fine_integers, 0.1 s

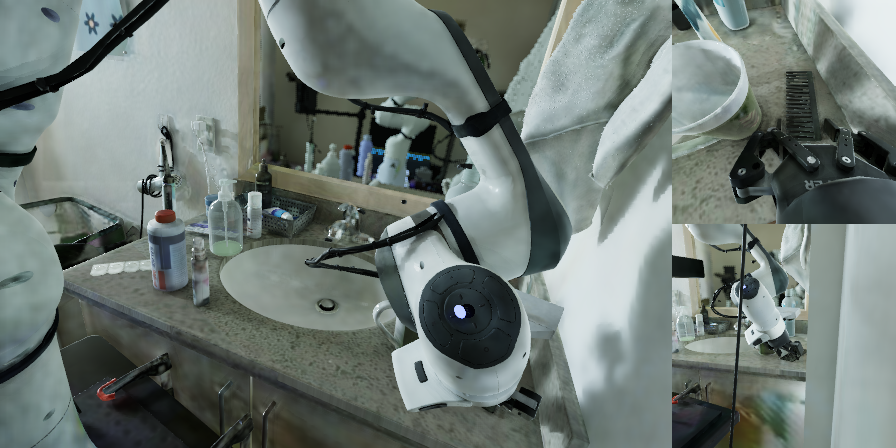R 408 -389 11, 66 -8 -74, -13 -99 0, 75. Camera -48 -370 409, 81 45 -39, 52 -85 10
40781,-38889,1136,28890,-1909,11063,7493

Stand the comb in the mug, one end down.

40769,-38907,818,28890,-1904,11092,7546
